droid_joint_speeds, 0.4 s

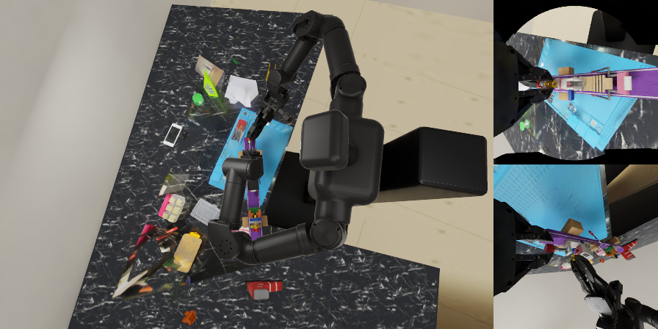R joints 100 -108 -41 -107 27 -15 -29, 303 -151 92, 37 84 -41, 46 22 86, 29. L joints 111 154 96 -117 -80 -67 -37, 284 -59 123, 10 -38 -92, 96 27 -1, 19. Camera 245 211 1259, 4 -19 -98, -98 -21 0

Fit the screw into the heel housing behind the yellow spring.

[0.00, 0.00, 0.00, 0.00, 0.00, 0.00, 0.00, 0.79, 0.03, 0.01, -0.03, 0.02, -0.10, 0.02, 0.06, 0.88]
